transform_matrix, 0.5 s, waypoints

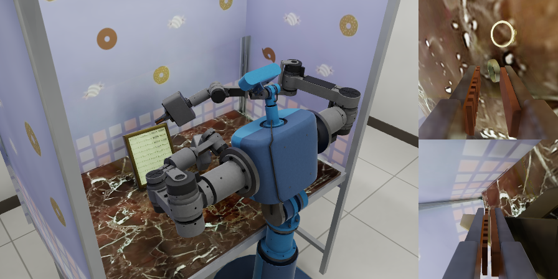R 576 104 231, 47 74 -49, -27 -41 -87, 2. L 448 -3 32, 50 -18 -85, -80 29 -53, 14. Camera -654 850 1108, 63 -53 -56, -64 -76 0
right matrix: 0.841 -0.269 0.469 0.576 -0.541 -0.408 0.735 0.104 -0.007 -0.872 -0.489 0.231; gripper: 0.002
left matrix: -0.343 -0.795 0.499 0.448 -0.939 0.291 -0.182 -0.003 -0.001 -0.532 -0.847 0.032; gripper: 0.014

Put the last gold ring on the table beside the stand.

right matrix: 0.841 -0.269 0.469 0.577 -0.541 -0.408 0.735 0.104 -0.007 -0.872 -0.489 0.231
left matrix: -0.143 -0.559 0.817 0.460 -0.988 0.126 -0.086 0.084 -0.055 -0.819 -0.570 0.167; gripper: 0.012
